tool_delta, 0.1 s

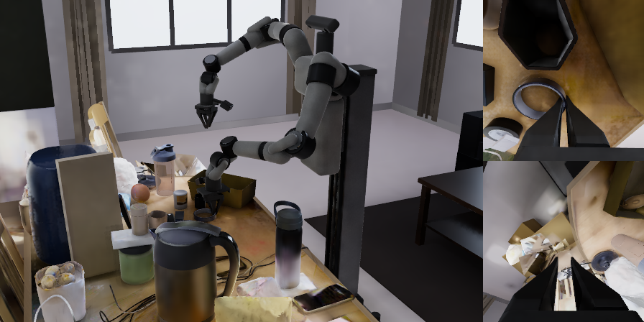R -141 633 2169, 0 100 -1, -36 -1 -93, 21. L -97 833 1752, 1 100 0, 87 -1 49, 5. Camera 845, 0 34 94, 100 0 0

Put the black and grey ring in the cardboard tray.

R500500500500500500499 L504499499501500502495
